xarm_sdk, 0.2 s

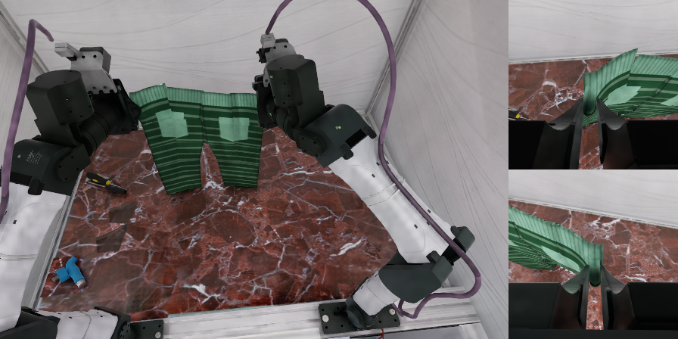R 384 -88 420, 90 24 -35, 24 -97 -4, 12. L 391 195 434, 95 -15 -27, -13 -99 8, 12. Camera -89 -33 854, 57 -4 -82, -9 -100 -1
right.set_servo_cartesian([384.4, -88.0, 420.3, -173.6, -69.3, 8.0])
right.set_gripper_position(112)
left.set_servo_cartesian([391.5, 195.3, 433.5, 162.9, -73.3, 8.9])
left.set_gripper_position(116)

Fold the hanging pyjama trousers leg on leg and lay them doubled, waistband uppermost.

right.set_servo_cartesian([383.9, -59.7, 424.3, -170.8, -69.6, 1.2])
right.set_gripper_position(0)
left.set_servo_cartesian([380.5, 186.1, 419.2, 175.0, -69.1, -1.1])
left.set_gripper_position(0)
